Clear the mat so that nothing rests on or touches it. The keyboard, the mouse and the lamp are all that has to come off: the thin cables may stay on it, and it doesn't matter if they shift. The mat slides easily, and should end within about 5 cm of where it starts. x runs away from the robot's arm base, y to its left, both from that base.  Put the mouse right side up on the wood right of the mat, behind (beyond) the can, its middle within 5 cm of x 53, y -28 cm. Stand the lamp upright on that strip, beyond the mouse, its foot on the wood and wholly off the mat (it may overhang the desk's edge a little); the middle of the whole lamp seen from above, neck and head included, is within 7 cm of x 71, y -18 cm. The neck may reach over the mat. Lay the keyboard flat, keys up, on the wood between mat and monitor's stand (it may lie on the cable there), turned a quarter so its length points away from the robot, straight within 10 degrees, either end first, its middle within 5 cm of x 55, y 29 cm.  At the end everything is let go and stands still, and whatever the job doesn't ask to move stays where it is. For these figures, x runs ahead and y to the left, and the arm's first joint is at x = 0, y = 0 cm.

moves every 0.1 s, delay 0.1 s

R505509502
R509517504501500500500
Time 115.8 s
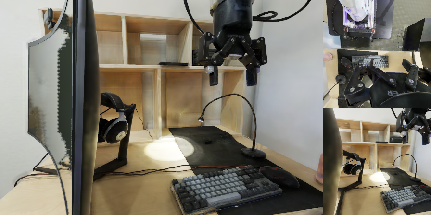C509 R538504325503598482402499480088e603420239

R516529508502499500500
R521538511504499501500
R522536512504498501500
R525538512504498501500
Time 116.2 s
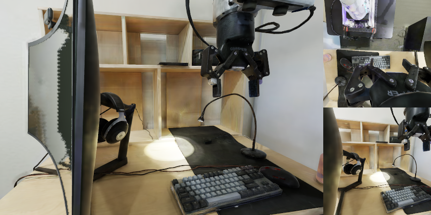C509 R541512326502598482402499481088e603420239

R526538513505498500500
R527540514505498500500
R521530511505498500500
R521531511504498500500
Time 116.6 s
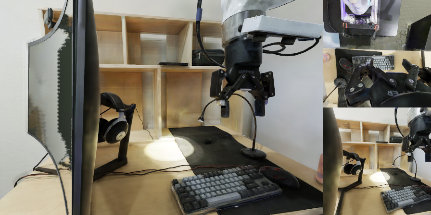C509 R547523329502599485402499481088e602420239

R522533513505497500500
R525538514505497500500
R521530512504498500500
R521532512503498500500
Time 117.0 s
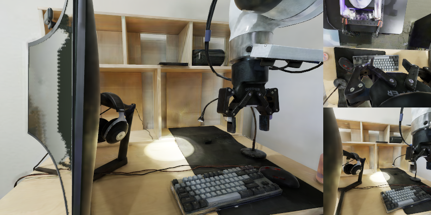C509 R553533331502599488402499480088e602419240

R522534513504497500500
R525539515504497500500
R520531511503498500500
R521532511503498500500
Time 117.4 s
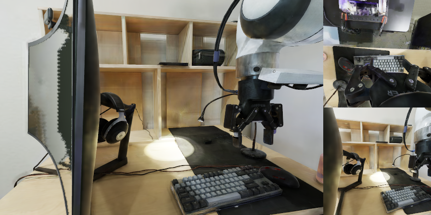C509 R558543333501600490402499479088e601418244

R521534513504497500500
R524539515505497500500
R520531511503497500500
R521533511503498500500
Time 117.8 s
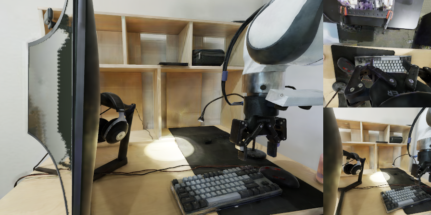C509 R563552335501600493402499479088e599417250

R522534513503498500500
R525539515504497500500
R520532511503497500500
R520534511503497500500
